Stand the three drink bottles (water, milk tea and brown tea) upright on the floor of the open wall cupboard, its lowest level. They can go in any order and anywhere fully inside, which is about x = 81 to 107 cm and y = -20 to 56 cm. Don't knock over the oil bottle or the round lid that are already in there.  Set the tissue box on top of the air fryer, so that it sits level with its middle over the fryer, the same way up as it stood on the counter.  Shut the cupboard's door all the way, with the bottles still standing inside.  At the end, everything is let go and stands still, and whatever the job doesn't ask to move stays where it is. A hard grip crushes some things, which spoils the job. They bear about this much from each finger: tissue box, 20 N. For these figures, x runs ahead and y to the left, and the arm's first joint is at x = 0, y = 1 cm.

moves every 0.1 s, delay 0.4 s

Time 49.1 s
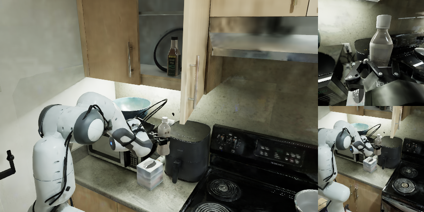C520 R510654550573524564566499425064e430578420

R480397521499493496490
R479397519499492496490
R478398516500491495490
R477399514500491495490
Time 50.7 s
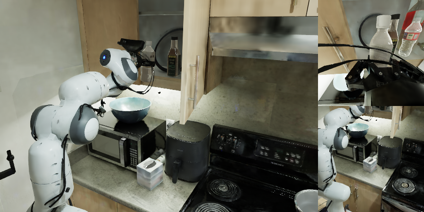C520 R487556576549520584586504449064e427577418

R499483494499500496490
R499482493499500496490
R499485493499500497490
R499491494
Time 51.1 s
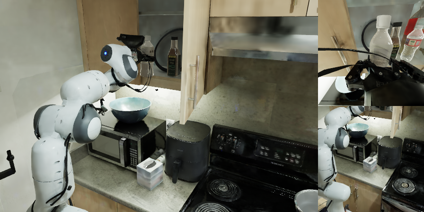C520 R486552579547519586587503451064e428578420

R499497495
R499500496
R500502497
R500502497
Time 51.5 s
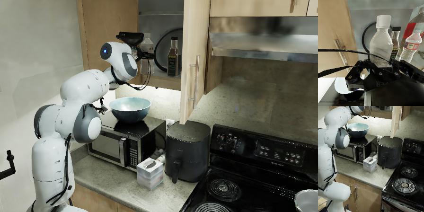C520 R486548578548517586587501451064e428578421

R500502498
R500503498
R500503498
R499503498
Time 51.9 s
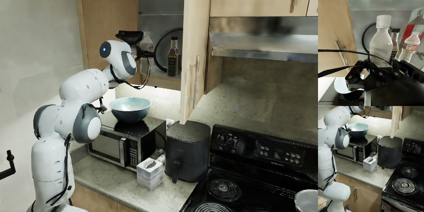C520 R486547578548518586587500451064e428578421

R499502498
hold
hold
hold
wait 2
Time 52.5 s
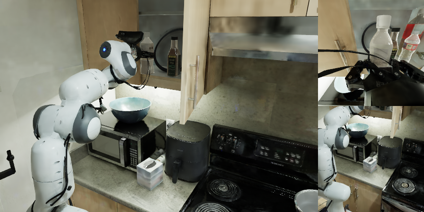C520 R486547577548518586587500451064e428578420

hold
R504500509
R508501516
R517502531
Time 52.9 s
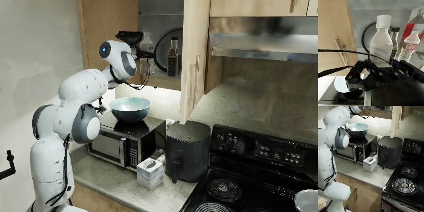C520 R486548577548518586587500451064e428578420

R525502546
R531501558
R535500565
R533500561
R529499555
R524500544503500498490
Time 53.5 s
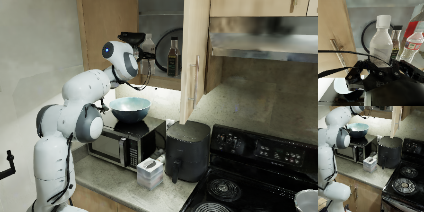C520 R488549580548519586587501451064e429579423

R520500534503500499490
R518501527
R516503522
R513502516
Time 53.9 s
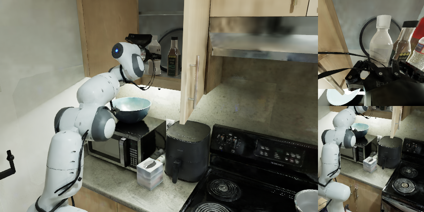C520 R496553596548520586587500451064e436588440

R511502511e515519516
R509502508e513515512
R509502506
R510502505500501500515
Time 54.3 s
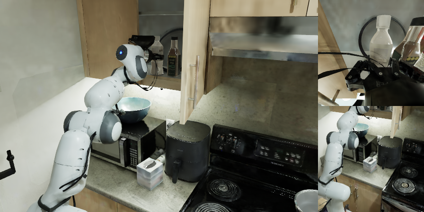C520 R500554602548518586587500451064e439594448

R510502504500501500515
R509502504500501500515
R507501503500501500509
R503499502
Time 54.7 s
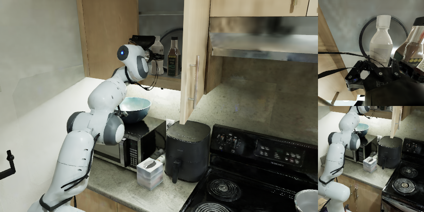C520 R500554604547518587588500452064e441596450

R499498501
R497498499
R497499499
R497500499
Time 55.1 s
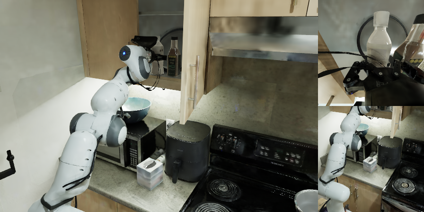C520 R503555605548518586587500451078e443599452

R498501499
R498501499
R498501499
R498501499
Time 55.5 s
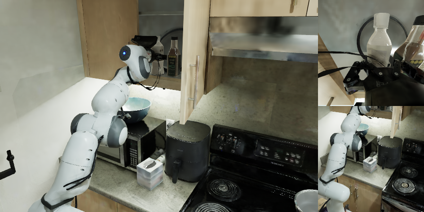C520 R503554605548517586587500451078e443599453

R498501499
R498501499
R499501498
R500501498
R500501498
R500501498
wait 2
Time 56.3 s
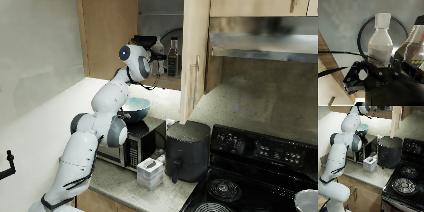C520 R502554605548517586588500452078e443599453

R502500499
R502500499
R502500500
hold
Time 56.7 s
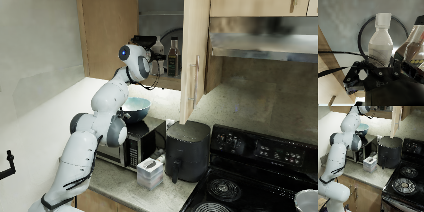C520 R502554605548518586588500452078e443599453

hold
hold
hold
R495499492
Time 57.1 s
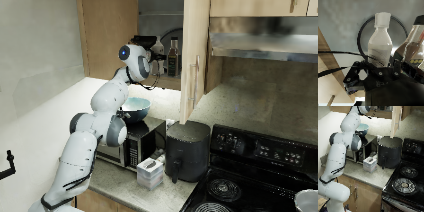C520 R502554604548518586587499451078e443599452

R491498484
R483497467
R476495452
R474503447504501507500
R475512445506503515500
R480530452509505524500
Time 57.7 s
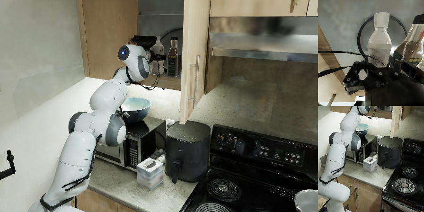C520 R501554603548518586587500451078e442596449

R483543460511506529500
R485552469513506532488
R486555475514506534488
R487555479515506534490
